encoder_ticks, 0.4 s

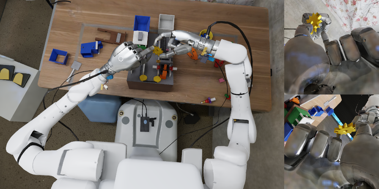R joints -40 -34 -5 -121 14 -17 60, 432 -2 367, -46 75 -48, -89 -42 19, 44, tips -65 -135 237, -63 -192 239, -29 -143 139, -8 -144 134, 11 -149 126. L joints 72 66 5 -135 49 -6 32, 418 35 381, 64 -62 -45, 41 -22 89, 26, tips -63 149 220, -62 184 221, -33 153 124, -12 156 120, 8 161 112. Camera 107 43 1037, 20 2 -98, 8 -100 0
1591,1655,1989,672,2202,1849,2734,44,-65,-135,237,-63,-192,239,-29,-143,139,-8,-144,134,11,-149,126,2867,2794,2110,508,2602,1981,2407,26,-63,149,220,-62,184,221,-33,153,124,-12,156,120,8,161,112

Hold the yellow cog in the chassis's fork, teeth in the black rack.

1591,1655,1989,672,2202,1849,2734,0,-65,-135,237,-63,-192,239,-29,-143,139,-8,-144,134,11,-149,126,2808,2776,2165,530,2619,1969,2399,28,-63,149,220,-62,183,221,-33,153,124,-12,156,120,8,161,112
